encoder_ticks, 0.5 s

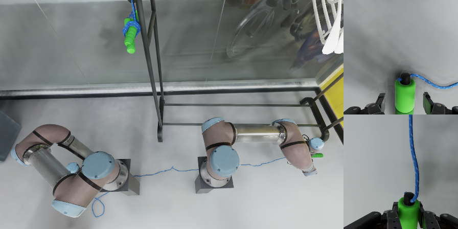R joints 5 14 36 -160 -92 5, 194 -1094 104, 0 -34 -94, 100 0 0, 32. L joints 144 13 102 -210 -73 -74, 45 683 29, -19 24 -95, -77 -64 -1, 61. Camera -196 -41 1506, 50 -1 -87, -3 -100 -1
2101,2211,2459,229,1005,2106,32,3690,2200,3206,-336,1216,1202,61

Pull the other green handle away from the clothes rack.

2101,2211,2459,229,1005,2106,0,3690,2210,3192,-331,1216,1202,62
